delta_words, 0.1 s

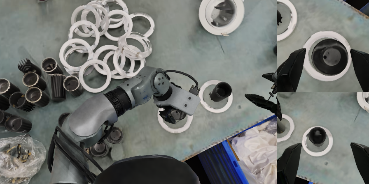R 297 558 173, -49 72 49, 71 1 70, 66. L 116 662 130, 50 81 -31, -52 -1 -85, 62. Camera 738, 0 96 27, 100 0 0

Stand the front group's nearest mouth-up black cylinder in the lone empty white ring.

R right 0 open 1 L left 7 up 38 away 3 tipnear 1 open 1
